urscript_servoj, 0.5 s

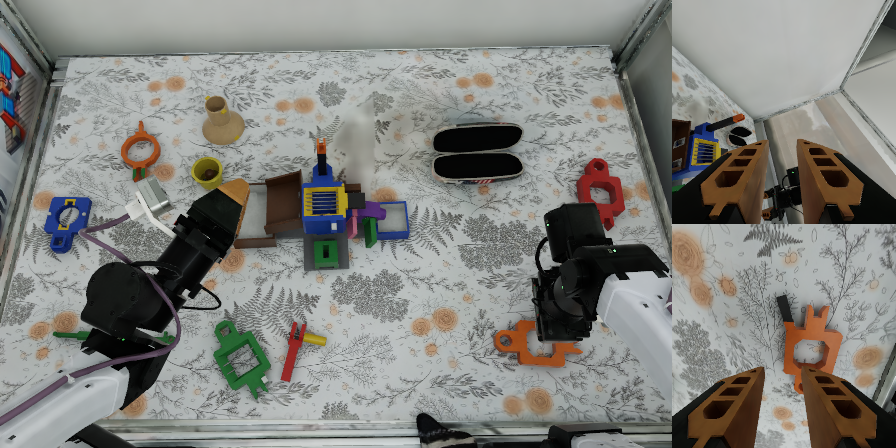R joints 2 75 43 -54 6 93, 210 -316 59, 7 -11 -99, -100 3 -7, 35. L joints -26 69 20 59 11 -73, 318 118 263, 80 -58 17, -31 -15 94, 24. Camera 5 -2 845, 42 0 -91, -1 -100 -1
servoj([0.0426, 1.3085, 0.7552, -0.9455, 0.1064, 1.6285]) # right
rq_move(160) # right
servoj([-0.4623, 1.2026, 0.3474, 1.0236, 0.1904, -1.2658]) # left
rq_move(188) # left

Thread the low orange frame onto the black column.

servoj([-0.0720, 1.3495, 0.8138, -1.0409, -0.0025, 1.5803]) # right
rq_move(161) # right
servoj([-0.4653, 1.2020, 0.3504, 1.0227, 0.1814, -1.2679]) # left
rq_move(186) # left
